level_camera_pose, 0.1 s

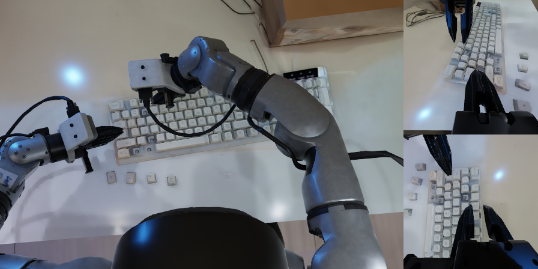R -92 653 201, -57 82 -10, -16 1 99, 19. L -163 660 129, 80 50 34, 38 2 -92, 0. Camera 689, 0 98 19, 100 0 0
R477663300443582490484501599019 L459665282580550534538502408000

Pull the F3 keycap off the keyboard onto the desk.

R477663300444582489484502599019 L459667281579552533539499408000
